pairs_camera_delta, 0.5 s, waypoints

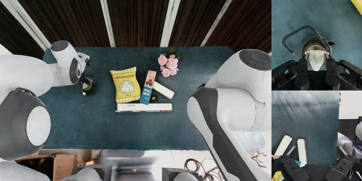R 261 76 602, 2 44 90, -4 90 -43, 85. L -300 -46 886, 1 41 91, 91 37 -18, 31. Camera 872, -1 -41 -91

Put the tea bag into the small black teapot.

L: position x=-1 y=+5 z=+9 rotation rx=+0.0 ry=+0.1 rz=+0.0 grip=-25
